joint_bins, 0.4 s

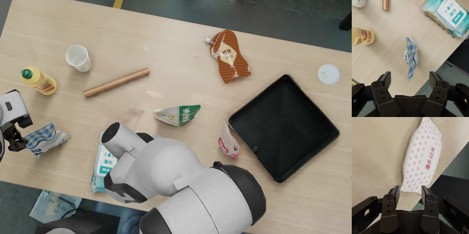R joints 30 41 13 -126 -25 121 48, 263 -36 57, -31 -60 -74, -33 -66 67, 38. L joints 19 -18 9 -163 5 144 30, 318 414 273, -1 0 -100, -78 -63 0, 66. Camera 258 -43 1300, 18 4 -98, 22 -98 0

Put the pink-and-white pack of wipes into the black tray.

128 132 127 129 126 131 129 114 128 128 128 128 128 128 128 197
